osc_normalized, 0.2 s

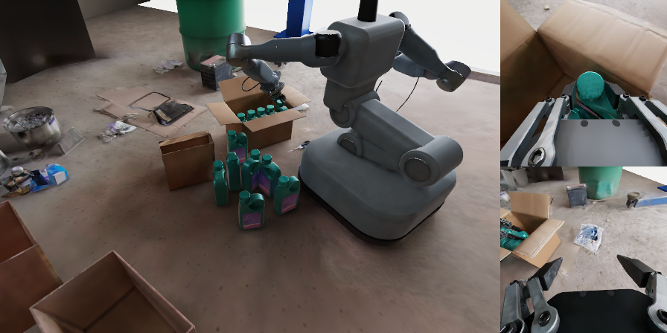R 297 -337 361, 78 20 -59, 25 -97 -1, 101. L 421 39 232, 28 -58 -77, -90 -44 0, 47. Camera -709 1080 1105, 60 -43 -68, -58 -81 0

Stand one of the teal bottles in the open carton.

[0.000, 0.000, 0.000, 0.000, 0.000, 0.000, -1.00, 0.002, -0.004, -0.055, -0.002, 0.005, 0.003, 0.91]
